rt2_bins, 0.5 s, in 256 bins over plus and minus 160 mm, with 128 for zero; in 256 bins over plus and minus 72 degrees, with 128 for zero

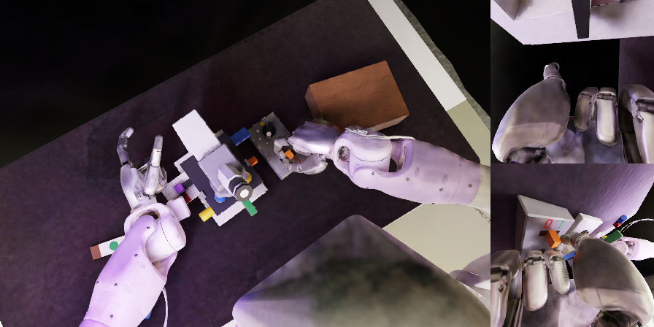R 364 -139 54, 6 50 -87, -98 20 5, 0, tips -48 -92 188, -44 -94 188, -28 -76 100, -9 -79 93, 9 -87 83. L 546 91 135, 56 -83 6, 67 41 -62, 95, tips -66 44 197, -67 156 197, -23 75 103, -3 77 97, 16 85 87. Camera 247 38 952, 17 -11 -98, -54 -84 0

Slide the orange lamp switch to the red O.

0 129 122 128 128 128 128 255 128 128 128 128 128 128 128 128 128 128 128 128 128 128 128 128 128 128 128 128 128 0 128 128 128 128 128 128 128 128 128 128 128 128 128 128 128
